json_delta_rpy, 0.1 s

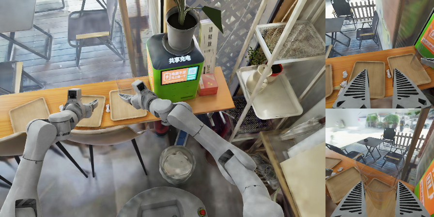R 712 62 188, 73 42 -53, 50 -87 0, 90. L 669 254 204, 69 -10 -72, -16 -99 -2, 70. Camera 47 7 1182, 47 -8 -88, -17 -99 0

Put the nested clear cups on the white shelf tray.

{"right": {"position": {"x": -15.7, "y": -16.3, "z": 0.9}, "rotation": {"roll": 0.3, "pitch": -0.2, "yaw": -0.9}, "grip": 0.73}, "left": {"position": {"x": -0.7, "y": 2.5, "z": -3.2}, "rotation": {"roll": 1.9, "pitch": 1.0, "yaw": -3.0}, "grip": 0.52}}
